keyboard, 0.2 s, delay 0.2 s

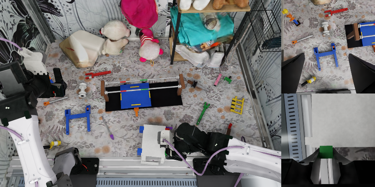R 84 889 196, -74 67 -3, 8 13 99, 20. L -347 638 401, 6 57 82, 100 -2 -6, 86. Camera 963, -3 87 49, 100 3 0

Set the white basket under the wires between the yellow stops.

R> a6 r40 w25 k7 e10 j13 x20 L> d33 f1 s5 i4 e14 l1 x39
